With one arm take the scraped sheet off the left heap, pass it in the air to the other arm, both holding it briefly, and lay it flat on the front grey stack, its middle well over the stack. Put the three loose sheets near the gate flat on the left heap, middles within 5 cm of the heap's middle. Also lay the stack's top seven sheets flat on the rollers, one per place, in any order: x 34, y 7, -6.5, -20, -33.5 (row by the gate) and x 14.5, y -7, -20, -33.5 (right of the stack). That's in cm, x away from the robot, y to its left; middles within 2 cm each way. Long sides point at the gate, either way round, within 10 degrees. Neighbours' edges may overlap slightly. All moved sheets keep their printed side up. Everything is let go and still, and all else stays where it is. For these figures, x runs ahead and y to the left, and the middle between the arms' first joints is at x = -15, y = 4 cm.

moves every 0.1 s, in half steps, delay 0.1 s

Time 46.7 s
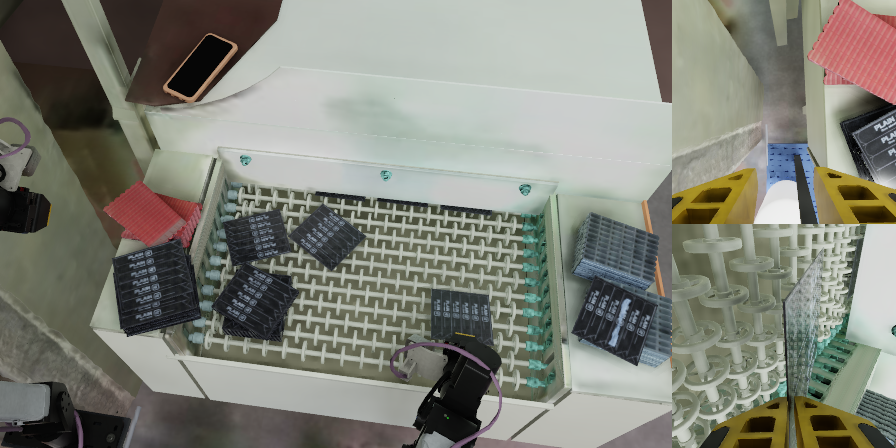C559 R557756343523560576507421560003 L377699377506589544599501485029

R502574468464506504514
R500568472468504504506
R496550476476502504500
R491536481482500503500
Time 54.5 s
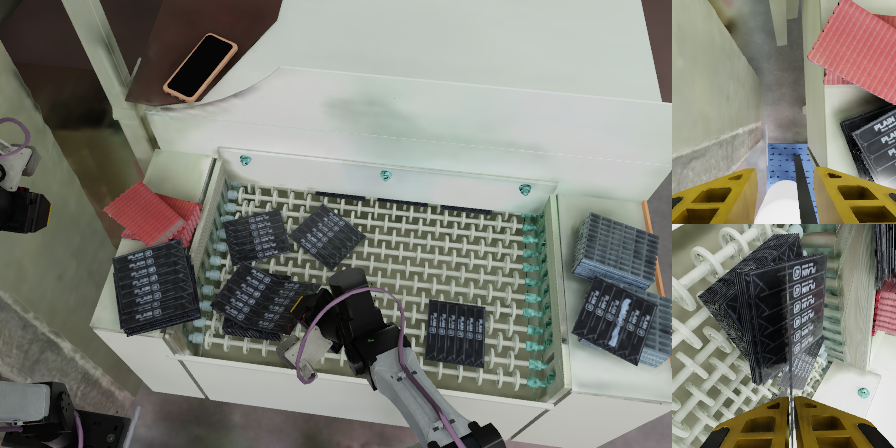C559 R482742353436563545446422532002 L377699377506589544599501485029

R496480494500496506498
R496480496500496506498
R496480496500496506498
R496480498502498506498
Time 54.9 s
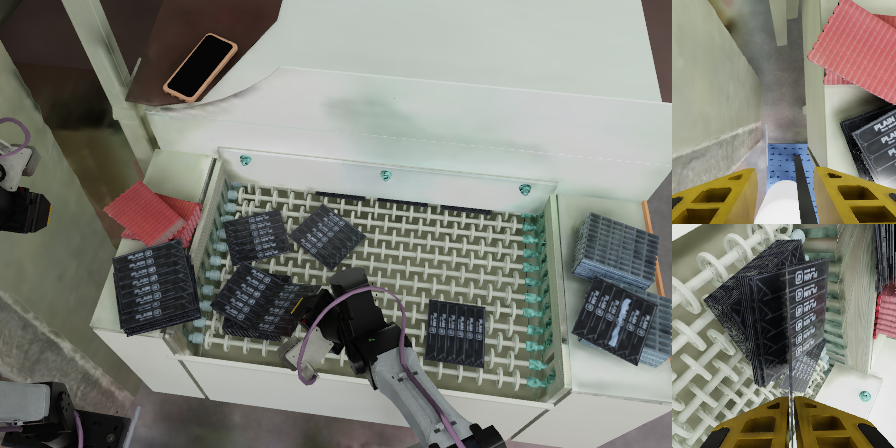C559 R482742352436563543445423532002 L377699377506589544599501485029

R498482500504498506498
R498484504504500504498
R498488506
R498494506
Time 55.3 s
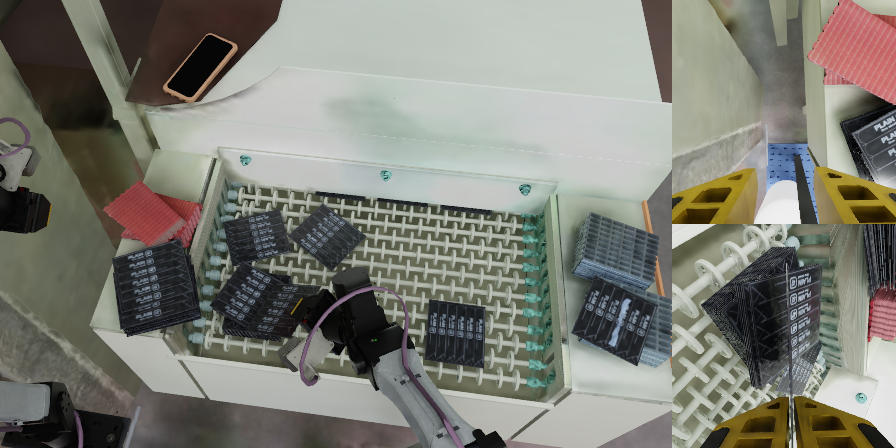C559 R482740351434562542446422532002 L377699377506589544599501485029

R498496504
R498498504
hold
hold
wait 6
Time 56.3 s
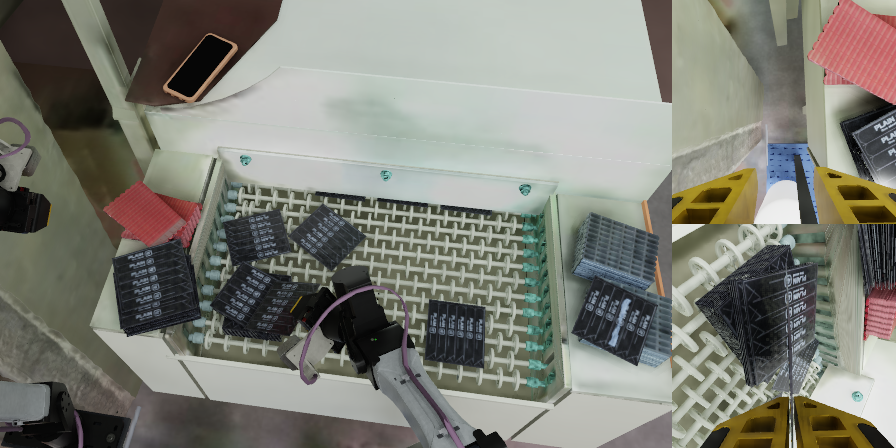C559 R482739352434561543447421531002 L377699377506589544599501485029

hold
hold
R502504502
hold
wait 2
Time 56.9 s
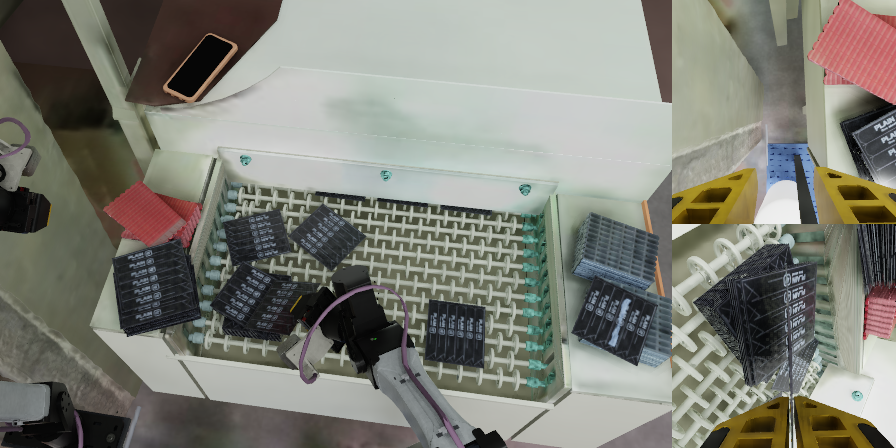C559 R482739352434561543447421531002 L377699377506589544599501485029

hold
R533494518502520500507
R565488538502540500500
R612478567508566501500
R644470585512584503500
R662474590516590503500
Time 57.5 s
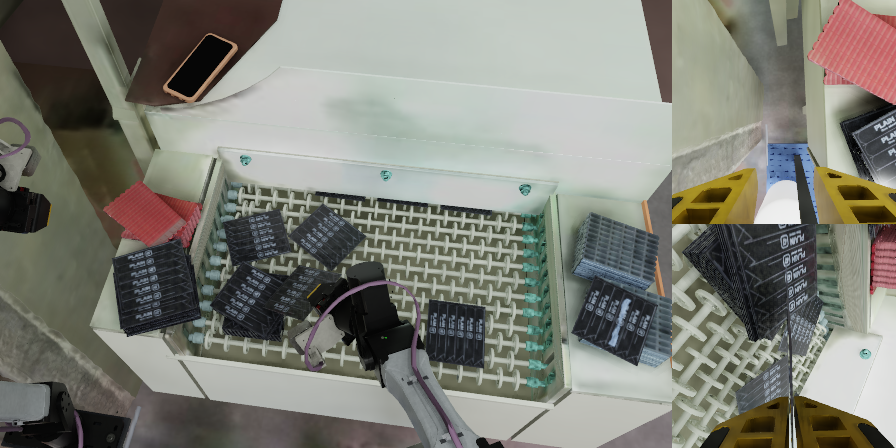C559 R493737359445560558455420540003 L377699377506589544599501485029

R668482586516590503500
R670488581516588505500
R671490579516586505500
R668494582518582505500
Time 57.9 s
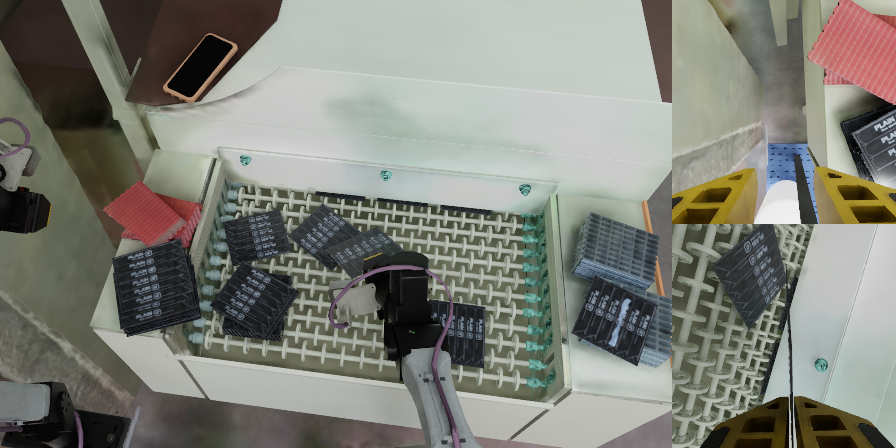C559 R519733374478554581478416549003 L377699377506589544599501485029

R664486584522576505500
R650494587526562502500
R642504589526552500500
R619534573518538499500
